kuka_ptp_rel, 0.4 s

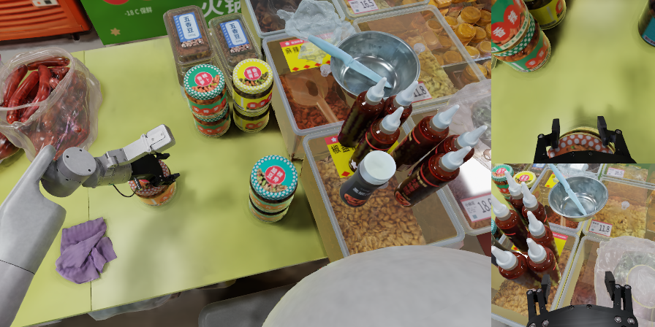R joints -65 45 105 -123 51 60 68, 260 -427 399, 76 31 -58, 38 -92 1, 71. L joints -52 55 64 -88 -28 23 -48, 488 176 98, 29 -57 -77, -95 -28 -15, 50. Camera 117 67 843, 41 -9 -91, -22 -98 0

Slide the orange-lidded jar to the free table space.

L: PTP_REL {A1 -0.92, A2 0.74, A3 -0.67, A4 -2.51, A5 -0.54, A6 2.55, A7 -0.37}
L: GRIP(63.2)
